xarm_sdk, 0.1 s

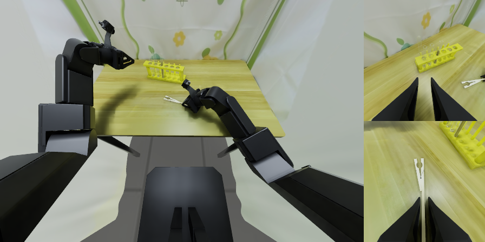R 555 8 13, 37 62 -69, 86 -51 0, 16. L 694 262 155, 67 -52 -53, -61 -79 0, 26. Base. Camera 217 26 426, 49 -1 -87, 0 -100 1
right.set_servo_cartesian([554.6, 7.7, 13.0, 179.6, -46.6, 59.6])
right.set_gripper_position(140)
left.set_servo_cartesian([694.3, 261.8, 155.3, 179.5, -57.7, -37.3])
left.set_gripper_position(220)
base.move(0.0, 0.0, 0.0)

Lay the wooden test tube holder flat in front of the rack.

right.set_servo_cartesian([556.0, 3.9, 12.0, 179.4, -46.5, 59.4])
right.set_gripper_position(353)
left.set_servo_cartesian([694.4, 261.8, 155.6, 179.6, -57.8, -37.4])
left.set_gripper_position(228)
base.move(0.2, 0.0, 0.0)
